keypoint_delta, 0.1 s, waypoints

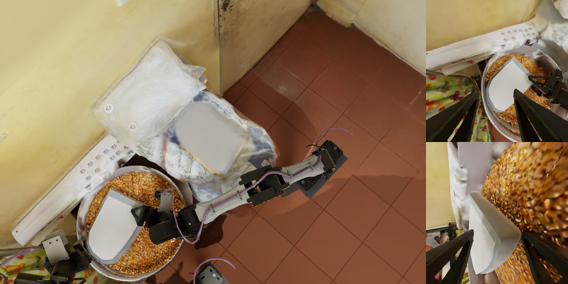R -262 1233 61, -79 54 28, 55 83 -4, 77. L -422 1064 -38, -12 77 63, 93 -14 35, 54. Camera 1303, -2 97 24, 100 2 0

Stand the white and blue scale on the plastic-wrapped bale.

R485504503498496500504503502 L500500501496502497504500500
